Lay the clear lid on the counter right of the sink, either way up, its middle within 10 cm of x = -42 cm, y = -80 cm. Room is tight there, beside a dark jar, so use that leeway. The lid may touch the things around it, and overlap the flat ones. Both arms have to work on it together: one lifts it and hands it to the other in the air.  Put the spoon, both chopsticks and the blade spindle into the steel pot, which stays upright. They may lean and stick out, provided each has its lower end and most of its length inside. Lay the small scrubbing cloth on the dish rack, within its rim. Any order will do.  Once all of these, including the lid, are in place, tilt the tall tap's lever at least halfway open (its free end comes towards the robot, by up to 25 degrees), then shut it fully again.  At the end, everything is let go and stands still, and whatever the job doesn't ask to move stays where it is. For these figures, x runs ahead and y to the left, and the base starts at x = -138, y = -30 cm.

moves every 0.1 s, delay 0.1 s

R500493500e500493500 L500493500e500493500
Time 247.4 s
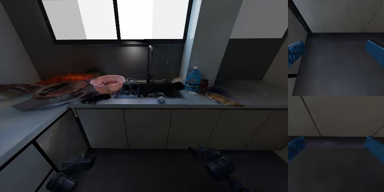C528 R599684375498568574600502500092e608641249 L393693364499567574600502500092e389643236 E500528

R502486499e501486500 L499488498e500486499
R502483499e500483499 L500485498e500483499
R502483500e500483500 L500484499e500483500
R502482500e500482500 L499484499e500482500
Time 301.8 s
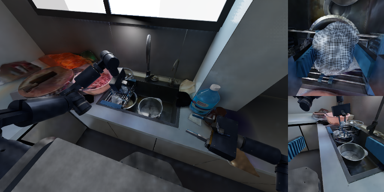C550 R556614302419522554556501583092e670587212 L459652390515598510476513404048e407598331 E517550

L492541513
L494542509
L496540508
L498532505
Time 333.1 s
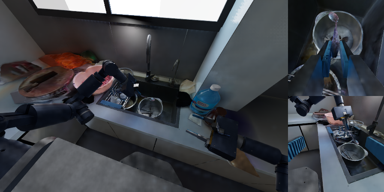C550 R556614302419522554556501583092e670587212 L495650373555584499497501400012e410609324 E517550

L526523495500505502490
L514511497
L503502499
hold
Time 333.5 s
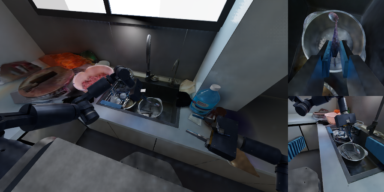C550 R556614302419522554556501583092e670587212 L504659371552585495490501400012e419608324 E517550

hold
L500512500
L500525501
L500539501
L500548501
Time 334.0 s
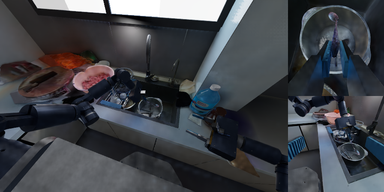C550 R556614302419522554556501583092e670587212 L504666372552585496490501401012e419609323 E517550

L499549500
L500547500
L501537500
L501527500
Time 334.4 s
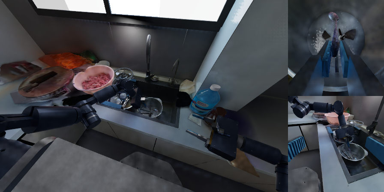C550 R556614302419522554556501583092e670587212 L503687372552585496490501401012e422611320 E517550

L500518500
L501511500
L501505501
hold
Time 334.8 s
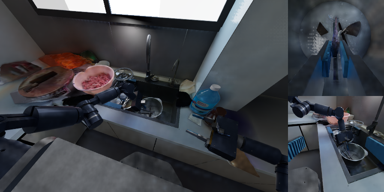C550 R556614302419522554556501583092e670587212 L503695372552585496490501400012e425611320 E517550

hold
hold
L500500500500500500533
L500500500500500500533
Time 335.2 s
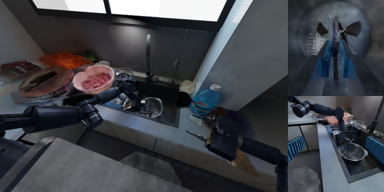C550 R556614302419522554556501583092e670587212 L503695372552585496490501400017e425610320 E517550

L500500500500500500521
hold
hold
hold
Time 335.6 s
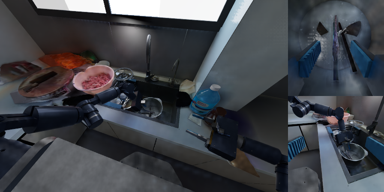C550 R556614302419522554556501583092e670587212 L503695372552585496490501400045e424611320 E517550

hold
L498485500502498502500
L497470501505497504500
L493456502508497506500
L490445502510496508500
L486445507511496509500
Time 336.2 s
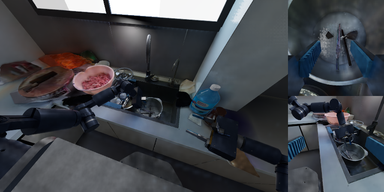C550 R556614302419522554556501583092e670587212 L503678373547588506496509401045e419615318 E517550

L482448510511495509500
L474455517511494509500
L468459522510495509500
L461463527510495509500
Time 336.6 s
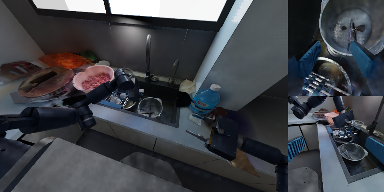C550 R556614302419522554556501583092e670587212 L494656378534591524502525403045e416612321 E517550

L457467531511494509500
L456475534511494509500
L456480536510495508500
L457489540510494508500
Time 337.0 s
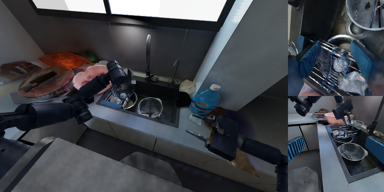C550 R556614302419522554556501583092e670587212 L475643392519589541505541409045e410606326 E517550

L459498543511494509500
L461507545511495509500
L462513547510494508500
L470512538508495507500
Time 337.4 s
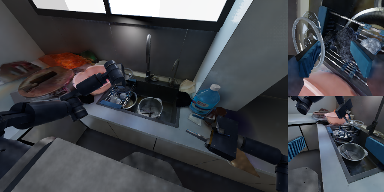C550 R556614302419522554556501583092e670587212 L457644411503583556506555417044e404604328 E517550

L478510528506497505500
L489505514503499502500
L497501503
hold
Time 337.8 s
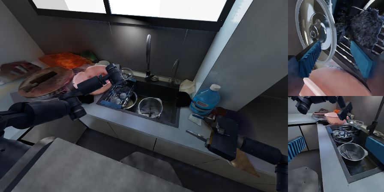C550 R556614302419522554556501583092e670587212 L450647421496579561506561421044e403603328 E517550

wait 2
L499508506
L499515512
L499520515500499501500
L499522517
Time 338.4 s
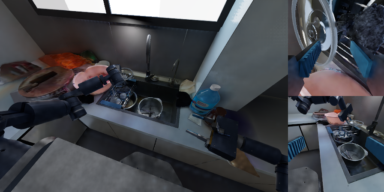C550 R556614302419522554556501583092e670587212 L448652424495579561506562421044e404603328 E517550

L500520516
L500518514
L500514511
L500510509
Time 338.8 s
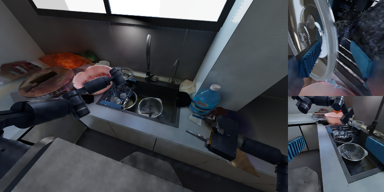C550 R556614302419522554556501583092e670587212 L448661431494579561506562422044e408601329 E517550

L501505505
hold
hold
hold
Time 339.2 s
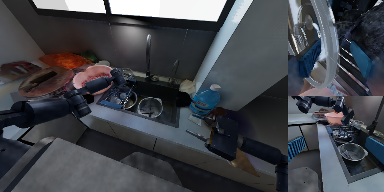C550 R556614302419522554556501583092e670587212 L448663433494579562506562422044e410600330 E517550

L500499500500500500460
L500500500500500500460
L500500500500500500476
L499500500500500500490
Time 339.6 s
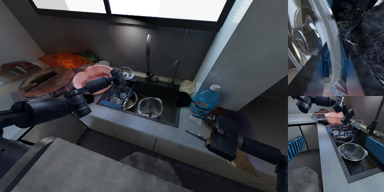C550 R556614302419522554556501583092e670587212 L448663433494579562506562422011e410600330 E517550

L499500500500500500490
L500500500500500500490
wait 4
R498500502499501498500 L503493498
R496500504498502497500 L506486496
R493500505496503496500 L511479493500506500490
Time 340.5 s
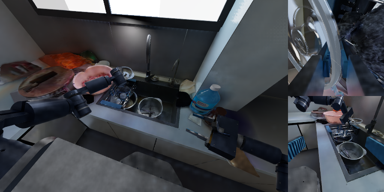C550 R557614303420524555557500582092e669588212 L449661432495579562506562422011e409600330 E517550

R491501506495504495500 L515474491500512500490
R490500507495504495500e494504521 L515473489500518500490
R489500507494504495500e495497527 L516474488500524500490
R491499508496503493500 L514470484500525499490
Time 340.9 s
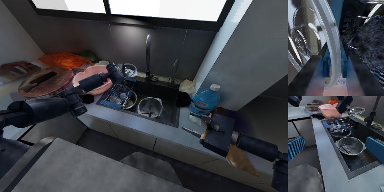C550 R553615305425533557562504579092e666593217 L456651429506578562491562422011e404600330 E517550

R490499508495503494500 L512465481500524499490
R490499508495504495500 L508462474500524500490
R490499507495504495500e484508527 L506459467500524500490
R490499507495504494500 L501472457500521499490
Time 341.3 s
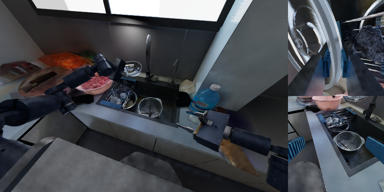C550 R549615309433546558567504574092e661593231 L462634417532579553458562434011e388594330 E517550

R490500507495504495500 L498486449500518499490
R490499507495503495500 L496497444499517500490
R490499507495503494500e474507529 L496501441499516501490
R490499507495504494500e469512527 L503504443500516501490
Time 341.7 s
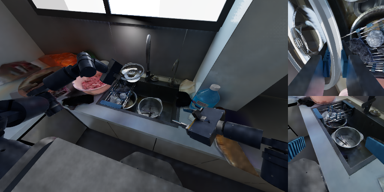C550 R545615312440555558572504570092e653592244 L462627394546578542441562448011e374593326 E517550

R488501505494504496500 L510506446500517500490
R489500506495503495500 L521507450499517500490
R491499507495504494500e469501525 L528508453499516500490
R490499507495504494500e464506523 L536509456500517500490
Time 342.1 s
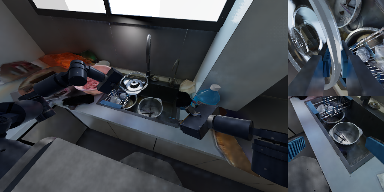C550 R541615316449565557576503565092e642593256 L467630372554579529429561465011e368595322 E517550

R488500506494503495500 L542511459500517500490
R489500506494504495500 L545510460500517499490
R490499507495504495500e466500517 L546510460500517499490
R490499507495503495500e462505514 L546510460500516500490
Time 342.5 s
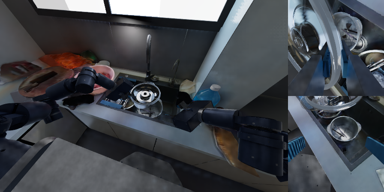C550 R537615319459574554581502559092e628591265 L486635353560579513423562485011e378600324 E517550

R489500505494504495500 L545510459500517500490
R491500505496503496500 L536508467500514500490
R494499504497502497500e474505505 L528505475499510500490e531515496
R497499502e480509501 L514502487500505500490e519513495
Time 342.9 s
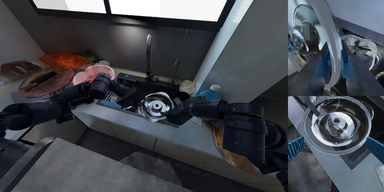C550 R533615321467580550583500555092e617590270 L503639338561579499421561503011e392604326 E517550

R497501499 L504500496
hold
hold
hold
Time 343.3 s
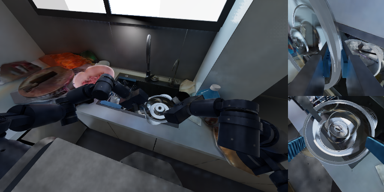C550 R532615321468581549584500555092e611592270 L506640335561579497421561505011e397607325 E517550

R497508506499500499500
R495517512
R492526519498500497500e479518494
R489534524497500496500e471520494
R488530518
